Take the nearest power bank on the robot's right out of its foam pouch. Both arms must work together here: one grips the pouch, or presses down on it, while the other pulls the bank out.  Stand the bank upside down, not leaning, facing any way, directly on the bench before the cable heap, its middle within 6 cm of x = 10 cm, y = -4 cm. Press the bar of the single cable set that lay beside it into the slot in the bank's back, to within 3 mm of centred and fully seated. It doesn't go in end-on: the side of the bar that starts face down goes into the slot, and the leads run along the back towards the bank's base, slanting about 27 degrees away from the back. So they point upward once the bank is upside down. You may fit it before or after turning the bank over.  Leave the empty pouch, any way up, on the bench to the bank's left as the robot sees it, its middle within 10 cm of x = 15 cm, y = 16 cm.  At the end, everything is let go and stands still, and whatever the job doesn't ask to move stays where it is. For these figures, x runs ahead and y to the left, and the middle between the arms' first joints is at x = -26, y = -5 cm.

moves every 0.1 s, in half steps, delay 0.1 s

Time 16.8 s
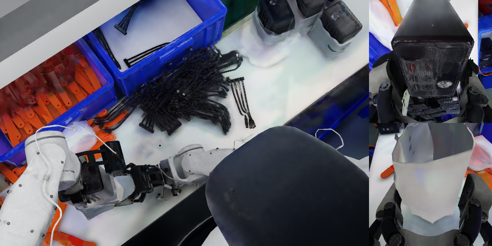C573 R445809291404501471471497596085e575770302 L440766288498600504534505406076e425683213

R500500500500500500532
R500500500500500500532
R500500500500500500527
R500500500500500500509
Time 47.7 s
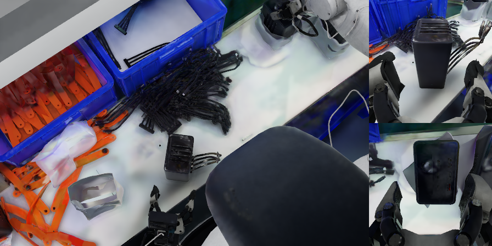C573 R570785421472587541581499558087e636723330 L495792296506502600600497494089e441745185

R504476410513498506500
R502480406513496506500
R494490401512496504500
R485498396512498504500
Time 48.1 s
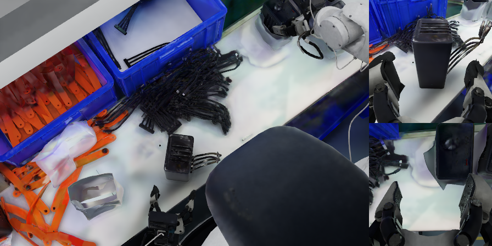C573 R569777406466579551582499558087e648704321 L495792296506502600600497494089e441745185

R472502397511498505500
R466504403510498507500
R470502428507498505500
R480504449503498502500e497484498
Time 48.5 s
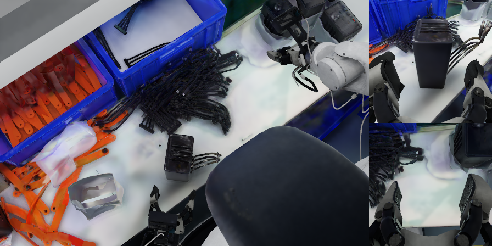C573 R564777388462573557582497558087e650692317 L495792296506502600600497494089e441745185

R490500476e497488500
R498504486
hold
hold
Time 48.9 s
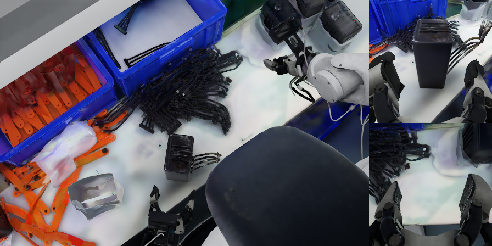C573 R561777383461571558581497558087e649690317 L495792296506502600600497494089e441745185

hold
hold
hold
hold
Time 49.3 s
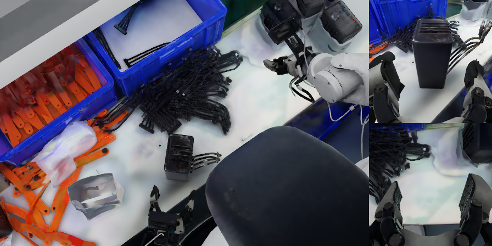C573 R561777383461572558581497558087e649690317 L495792296506502600600497494089e441745185

hold
hold
hold
hold
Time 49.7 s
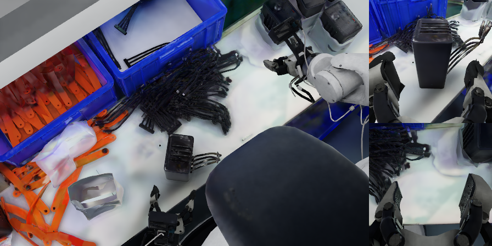C573 R562777383461572558581497558087e649690317 L495792296506502600600497494089e441745185

hold
hold
hold
hold
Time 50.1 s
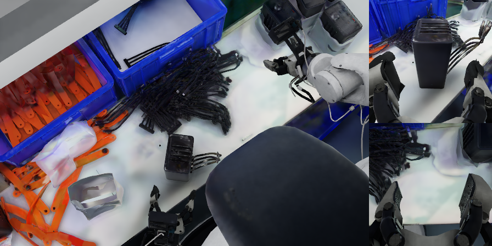C573 R562777383461572558581497558087e649690317 L495792296506502600600497494089e441745185

done
